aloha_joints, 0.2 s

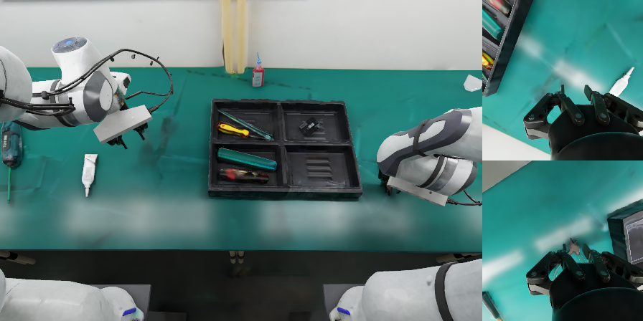R joints -11 6 -10 -159 4 164 0, 352 -472 24, -1 0 -100, 43 90 -1, 44. L joints -2 6 1 -140 -6 144 -30, 471 313 98, -4 -7 -100, -54 84 -4, 52. Camera 2 -6 847, 47 -1 -88, 0 -100 1
[-0.028, 0.106, 0.012, -2.450, -0.112, 2.505, -0.515, 0.58, -0.196, 0.111, -0.175, -2.772, 0.069, 2.869, -0.005, 0.50]

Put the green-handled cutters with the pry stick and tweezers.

[0.075, -0.005, 0.100, -2.609, -0.024, 2.583, -0.126, 0.59, -0.209, 0.137, -0.154, -2.771, 0.115, 2.906, -0.052, 0.50]
